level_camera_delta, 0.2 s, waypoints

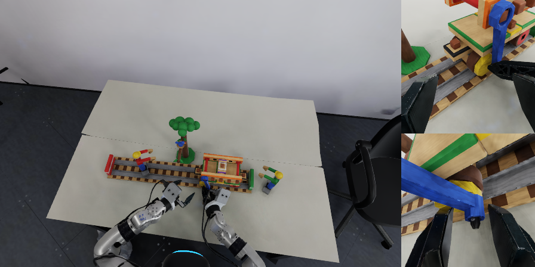R 44 1039 316, -19 42 89, 80 59 -11, 32. L -44 968 298, 65 36 66, 71 -1 -70, 70. Camera 1073, 1 87 49, 100 -1 0

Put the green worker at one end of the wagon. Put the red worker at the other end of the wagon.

R500503496499500499501 L500500500500500500499
